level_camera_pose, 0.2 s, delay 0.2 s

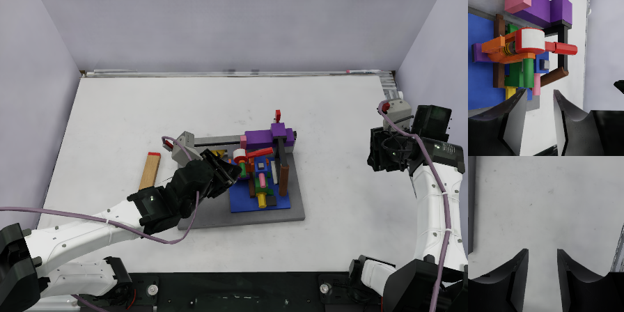R 356 750 446, -13 77 63, 98 0 20, 31. L -8 749 410, 42 41 81, 63 -77 6, 30. Camera 954, 0 86 52, 100 0 0
R589687362487577563598500520031 L498687353542541581563423506030

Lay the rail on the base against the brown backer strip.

R589687362487577563598500520032 L483695353533550580579439506070
